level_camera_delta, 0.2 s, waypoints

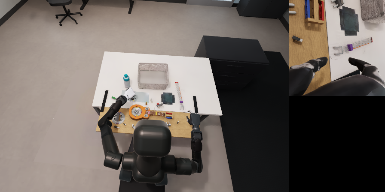R 394 1109 485, -28 71 64, 13 -64 76, 35, tips -17 92 168, -16 149 178, -33 104 137, -39 104 115, -53 104 115. L -117 1184 721, -10 97 21, 82 -4 57, 14, tips 42 112 146, 41 157 144, 50 116 106, 63 116 91, 86 113 82. Camera 1286, 2 86 52, 100 -2 0

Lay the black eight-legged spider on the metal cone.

R500500500500500500505t500501500i500500500 L526495478501518503486t500500500l500500500
